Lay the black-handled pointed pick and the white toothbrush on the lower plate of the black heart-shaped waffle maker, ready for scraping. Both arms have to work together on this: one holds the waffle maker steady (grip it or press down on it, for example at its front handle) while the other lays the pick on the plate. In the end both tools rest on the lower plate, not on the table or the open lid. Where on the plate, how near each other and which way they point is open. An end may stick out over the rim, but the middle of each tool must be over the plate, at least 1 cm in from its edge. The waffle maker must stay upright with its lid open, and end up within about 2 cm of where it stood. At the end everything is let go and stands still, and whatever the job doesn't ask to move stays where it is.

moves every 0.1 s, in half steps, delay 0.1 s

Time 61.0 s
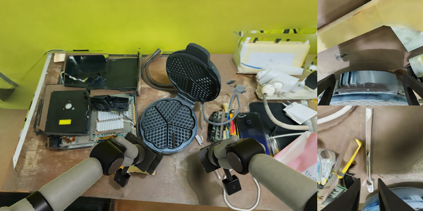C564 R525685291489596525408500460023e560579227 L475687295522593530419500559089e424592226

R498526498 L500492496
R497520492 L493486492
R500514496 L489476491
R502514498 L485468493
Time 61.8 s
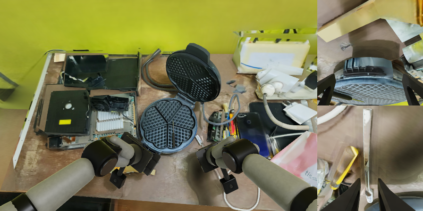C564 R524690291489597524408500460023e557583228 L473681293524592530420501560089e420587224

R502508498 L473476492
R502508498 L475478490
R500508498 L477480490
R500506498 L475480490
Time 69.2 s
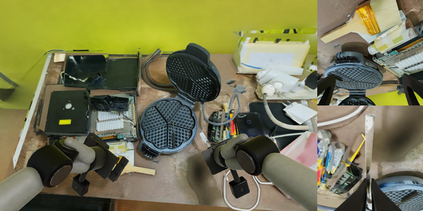C564 R527675288489597524408499460006e565571224 L453664288523593530419500559089e408572214

hold
R487500511502502502495e496506504
R450500536509512509495e485522511
R402496565513524519495e473542520
R365496579514536529495e460562525
R359498578510548535495e452572525
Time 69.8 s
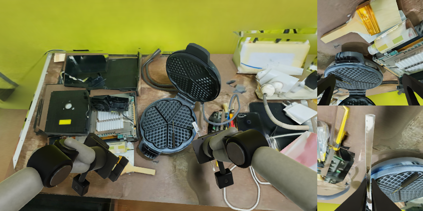C564 R516673298485594532404495472006e562575226 L453664288523593530419500559089e408572214

R376504569500556534495e449576520
R401512551488560533495e449574514
R422518531482556529495e454564507
R447526512480544523495e464552502
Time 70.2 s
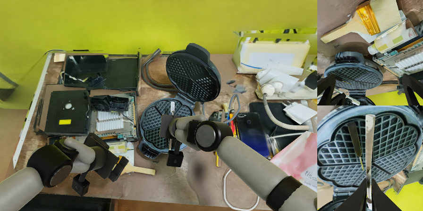C564 R493671312479590539405472511006e552588230 L453664288523593530419500559089e408572214

R468522502485528515495e476534500
R488514499494512506495e490514499
R498506502
R500502504
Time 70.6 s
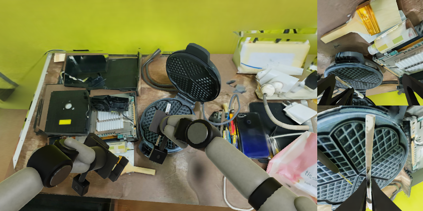C564 R488674313477591535410466529006e548594230 L453664288523593530419500559089e408572214

hold
hold
hold
hold
hold
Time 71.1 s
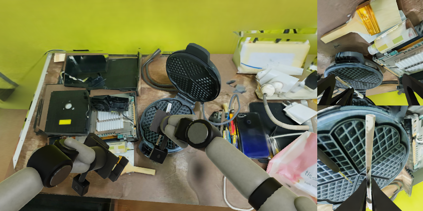C564 R488674313477591536411466530006e548594231 L453664288523593530419500559089e408572214

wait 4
R500504500
R500510500
R500514500
R498512498
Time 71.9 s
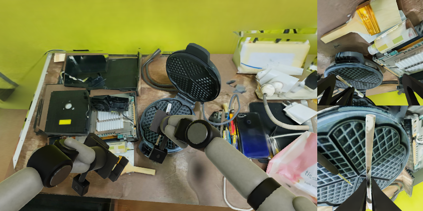C564 R488675313477591535411465530006e548595231 L453664288523593530419500559089e408572214

R500510498
R500508500
R502506502
R500504502
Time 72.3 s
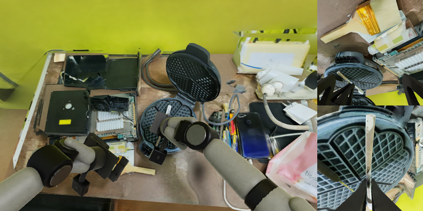C564 R488678313477591535411465530006e547596230 L453664288523593530419500559089e408572214

R500504502
R500506500
R500508500
R500508500
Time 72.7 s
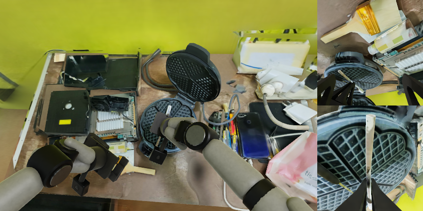C564 R488679313477591536411465531006e546596231 L453664288523593530419500559089e408572214

R500506498
R500506498
R500506498
R500506498
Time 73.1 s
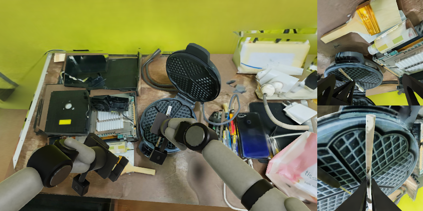C564 R488680313477591536411465531006e545597231 L453664288523593530419500559089e408572214

R500504500
R500504500
hold
hold
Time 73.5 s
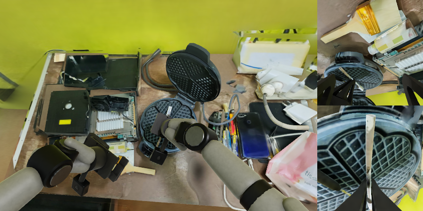C564 R488681313477591536411465531006e544597231 L453664288523593530419500559089e408572214

hold
hold
hold
R500502498498500500517
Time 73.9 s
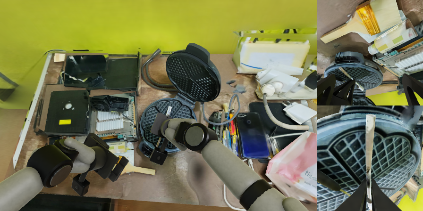C564 R488681313477591536411465530006e544597231 L453664288523593530419500559089e408572214

R500502500498500500517
R502502498500500498514
R506504498
R508506497
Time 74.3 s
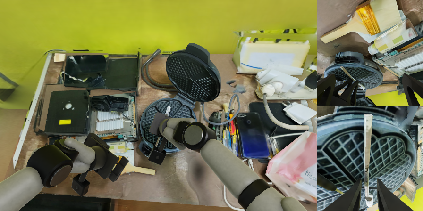C564 R487680313476590535411465530020e544597231 L453664288523593530419500559089e408572214

hold
hold
R502496500
R504488500
R506478500
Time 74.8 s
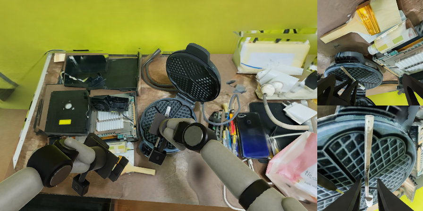C564 R487680313476590535411465529021e545597231 L453664288523593530419500559089e408572214

R508468501
R504462504
R503456510
R502458506
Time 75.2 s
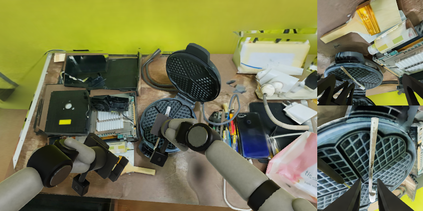C564 R489677311477591534411466530021e549596230 L453664288523593530419500559089e408572214

R502460504
R504460504
R504458502
R504460500
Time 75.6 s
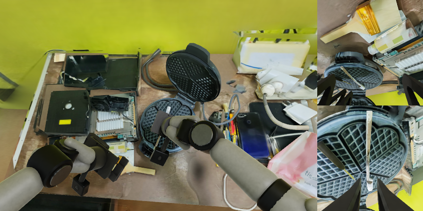C564 R489671311477591534411466530021e553593230 L453664288523593530419500559089e408572214

R506460502
R508460501
R506462502
R502474504
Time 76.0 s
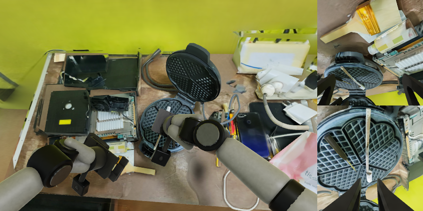C564 R491665310477591534411466530021e557590229 L453664288523593530419500559089e408572214

R498486504
R496490504
R494490502
R496490504
R494490504
R496490504
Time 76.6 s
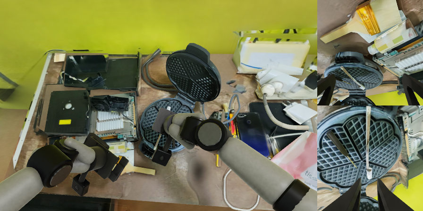C564 R491664310477591535411466530021e558589229 L453664288523593530419500559089e408572214

R498492502
R496496500
hold
hold
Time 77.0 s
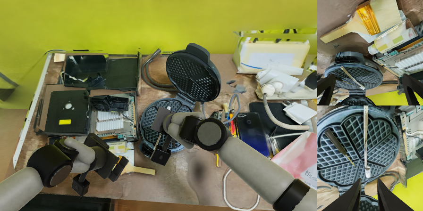C564 R491663310477591535411466530021e558589229 L453664288523593530419500559089e408572214

hold
hold
hold
hold
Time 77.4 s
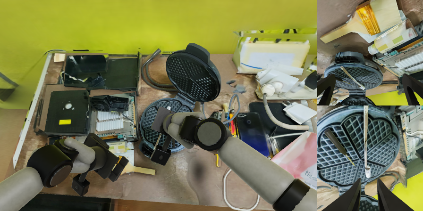C564 R491663310477591535411466530021e558589229 L453664288523593530419500559089e408572214

hold
hold
hold
hold
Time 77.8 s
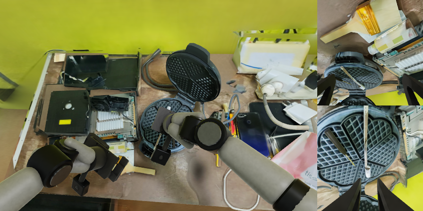C564 R491663310477591535411466530021e558589229 L453664288523593530419500559089e408572214

hold
hold
hold
hold
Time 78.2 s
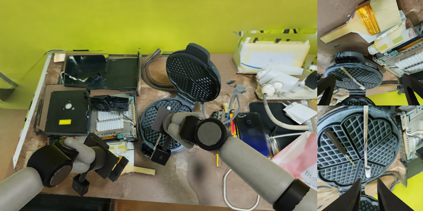C564 R491663310477591535411466530021e558589229 L453664288523593530419500559089e408572214

done
